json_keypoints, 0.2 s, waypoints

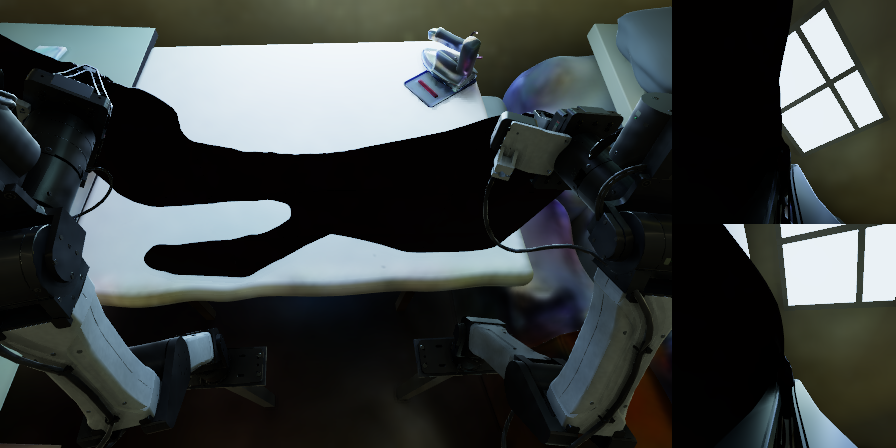R 216 -269 512, 94 5 -34, 34 -13 93, 8. L 216 286 600, 99 6 -12, 13 -56 82, 8. Camera -148 29 908, 48 -3 -88, -5 -100 1
{"right": {"points": [103.6, -275.6, 552.4, 211.5, -267.6, 498.5, 221.2, -271.3, 524.9]}, "left": {"points": [96.7, 278.9, 615.0, 217.5, 277.8, 611.8, 213.7, 293.8, 588.5]}}

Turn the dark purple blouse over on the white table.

{"right": {"points": [103.3, -275.4, 553.1, 212.9, -269.1, 503.4, 219.6, -271.7, 522.1]}, "left": {"points": [96.7, 279.3, 615.6, 217.0, 280.8, 611.1, 214.6, 292.1, 594.8]}}
